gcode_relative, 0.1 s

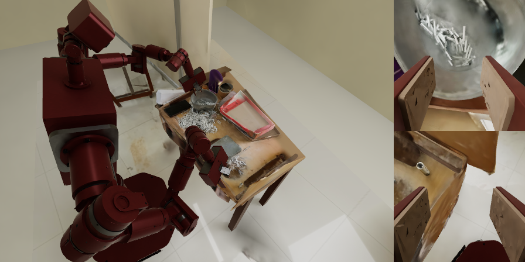R 401 -289 132, 32 -39 -86, -77 -64 0, 42. L 544 276 127, 30 2 -96, -95 -6 -30, 31. Camera 135 -580 934, 27 57 -78, 90 -43 0

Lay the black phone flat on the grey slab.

T1 G91 G1 X0.0 Y0.0 Z0.0 A0.0 B0.0 C0.0 S42.2
T2 G91 G1 X-17.3 Y7.4 Z-2.3 A0.8 B-6.9 C0.8 S40.9
